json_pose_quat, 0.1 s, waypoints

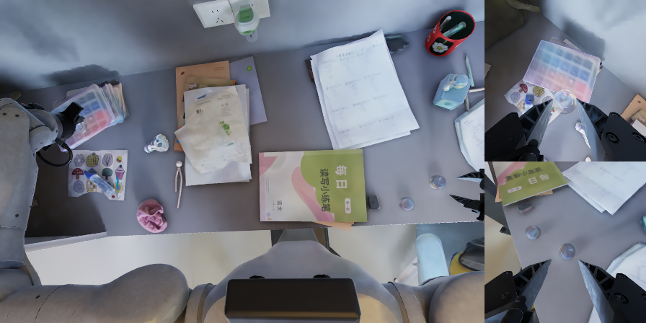R 161 -414 53, 25 43 -87, 87 -50 0, 47. L 392 575 191, 27 26 -93, 70 -71 0, 39. Camera 152 -14 876, 15 18 -97, -6 -98 -19
{"right": {"position": [0.161, -0.414, 0.053], "rotation": [0.128, -0.837, -0.484, -0.221], "gripper": 0.047}, "left": {"position": [0.392, 0.575, 0.191], "rotation": [0.073, -0.908, -0.373, -0.177], "gripper": 0.039}}

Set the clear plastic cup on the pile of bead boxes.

{"right": {"position": [0.162, -0.412, 0.054], "rotation": [0.128, -0.837, -0.483, -0.223], "gripper": 0.048}, "left": {"position": [0.392, 0.576, 0.191], "rotation": [0.073, -0.908, -0.372, -0.177], "gripper": 0.036}}
